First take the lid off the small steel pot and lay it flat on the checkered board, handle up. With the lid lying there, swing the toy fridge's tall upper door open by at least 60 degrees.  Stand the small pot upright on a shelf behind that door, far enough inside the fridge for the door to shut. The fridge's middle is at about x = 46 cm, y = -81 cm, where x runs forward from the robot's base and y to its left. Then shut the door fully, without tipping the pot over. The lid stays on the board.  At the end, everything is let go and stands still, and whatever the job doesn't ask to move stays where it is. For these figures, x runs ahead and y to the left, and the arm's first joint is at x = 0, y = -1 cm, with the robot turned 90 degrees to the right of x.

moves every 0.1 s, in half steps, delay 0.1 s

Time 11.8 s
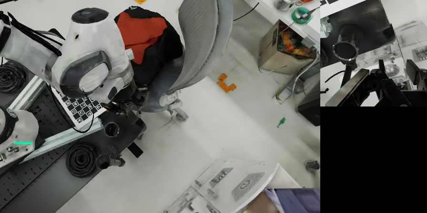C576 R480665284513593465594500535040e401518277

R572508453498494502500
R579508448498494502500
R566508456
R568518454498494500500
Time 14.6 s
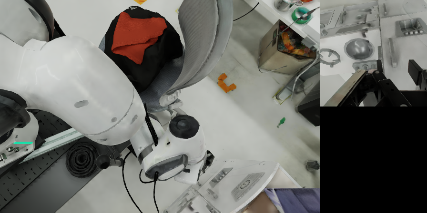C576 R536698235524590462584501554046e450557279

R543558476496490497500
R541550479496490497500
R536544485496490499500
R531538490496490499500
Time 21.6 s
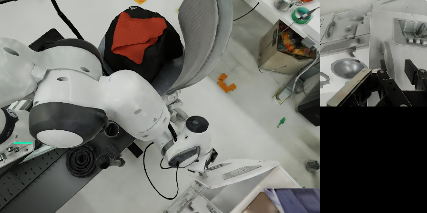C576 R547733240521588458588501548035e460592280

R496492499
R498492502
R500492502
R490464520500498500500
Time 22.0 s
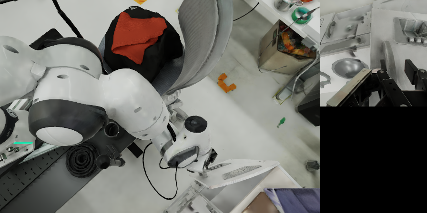C576 R547732239521588458588501547035e460591281

R478436539500496500500
R464406538498498500495
R451388531498500502495
R437376500496506501485
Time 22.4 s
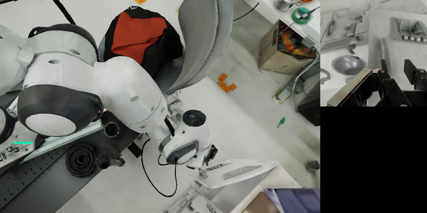C576 R546724244523588458588500548032e458584285

R428372474496510501488
R419370454496514501479
R418370449496514499488
R431380446496514499483
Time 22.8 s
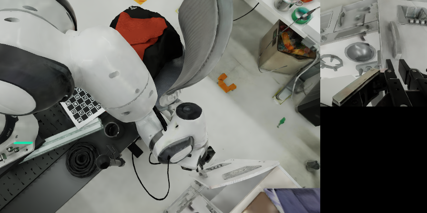C576 R538706240522586453590501543012e453567289

R446390445494512499493
R469406439492510498494
R489418431490508498500
R510434429488504500500
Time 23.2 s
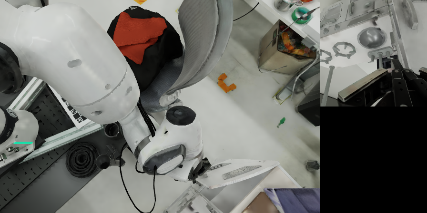C576 R531689230520584450593500537000e446554289

R522446429488502500500
R537460434488498500500
R549468436490496500500
R566476452489490502500
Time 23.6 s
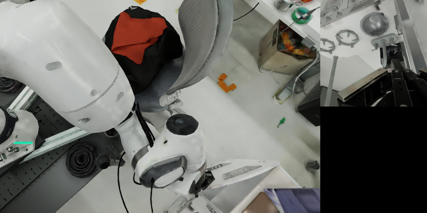C576 R532681221521581446594499534000e445551287

R578480466491484502500
R591490491493478505500
R602498510493474505500
R589504534495474505500
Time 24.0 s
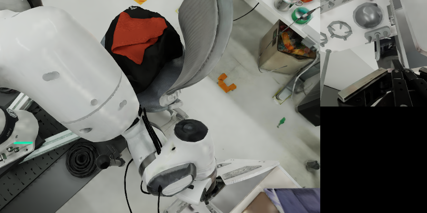C576 R540677218525580446592498539000e445551284

R572508551495476507500
R555512562495478507500
R548510568495478507500
R546508576495476505500
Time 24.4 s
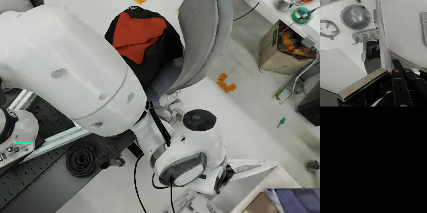C576 R548677227530581449588498548000e446552284

R545504582497474506500
R537504560495478505500
R537500562497476506500
R538498567497474506500
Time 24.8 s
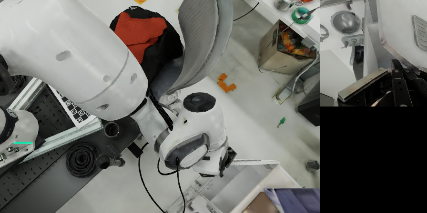C576 R551677239533581452583498555000e446552287

R538496567497474506500
R544494576497472504500
R546494576497472504500
R547494572495472503500
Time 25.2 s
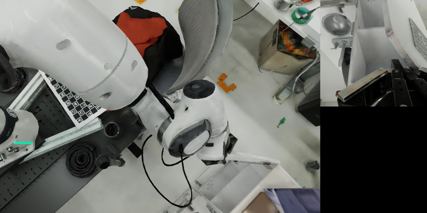C576 R554677250537582456577499564000e445552288

R541496549496478501500
R539496538496480501500
R539498530496482501500
R539498528496482501500
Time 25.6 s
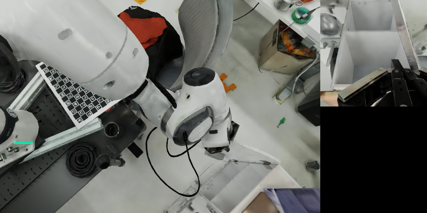C576 R557676258540582459572499570000e445552290

R537500528496484501500
R536500523496486501500
R535502519496486501500
R533502517496488501500
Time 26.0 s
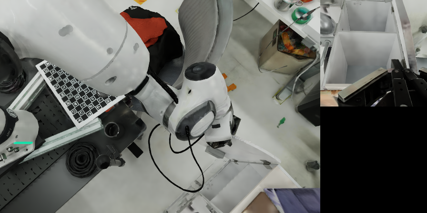C576 R559676263542582461569499573000e445553290

R534504515496488501500
R534504515496488501500
R531506510496488501500
R530506504496490501500
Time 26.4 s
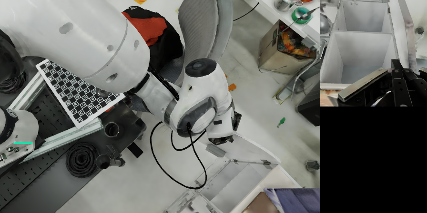C576 R560675266543582462567499575000e445553291

R527506499496492501500
R527506497496492501500
R525508495496492501500
R525508495496492501500
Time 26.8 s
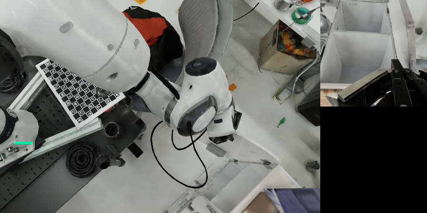C576 R561675267544582463566499575000e445553291

R524508494496494501500
R519506496
R511504498
R504502501
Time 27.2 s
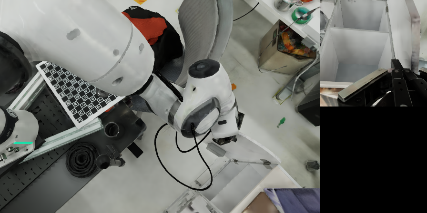C576 R564676266544582463563501577000e446555290

hold
R496498501
R496498499
R496496499
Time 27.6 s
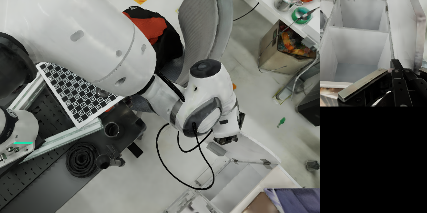C576 R564677266544581463563501578000e447555290

R496496499
R496496499
R496496499
R496496499
R496496499
R496496499
R496496499
R496496499
R496498499
R496498499
R496500501
R496500501
R496500501
hold
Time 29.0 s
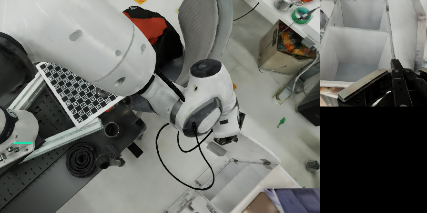C576 R564676266544581462563501577000e447555290

hold
hold
hold
hold
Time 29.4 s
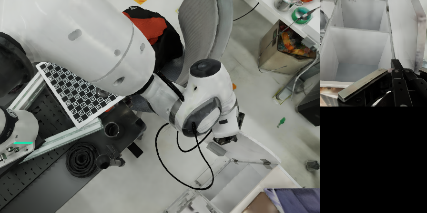C576 R564676266544582463563501577000e446555290

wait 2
R478498477500506500500
R455496459502510500500
R436494443502514500500
R445492457504512499500
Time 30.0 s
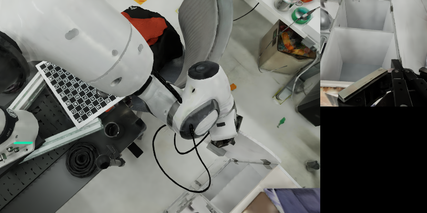C576 R560676262542582460565503576000e446553290

R441490458506512499500
R439490459506512499500
R430490452506514499500
R444492465507510497500
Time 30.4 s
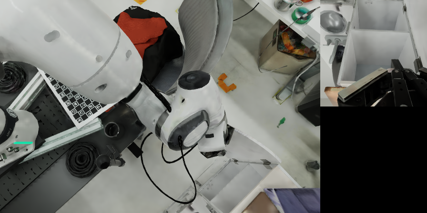C576 R551675254538582458570503571000e443549289

R439490468507512497500
R435488469505514497500
R429486468505516497500
R421480489505518497519
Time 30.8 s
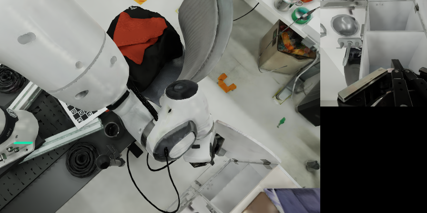C576 R542674246535583456575503566000e439544288

R415476508505520497519
R418472525503520496516
R415470536501522496526
R416468545499524496519
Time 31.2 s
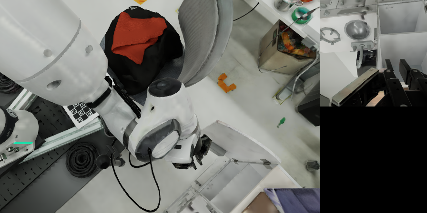C576 R530672246531583453581503559021e433539291

R415466547499524496516
R438472537501520496507
R438470535501520496520
R437468532501520496520
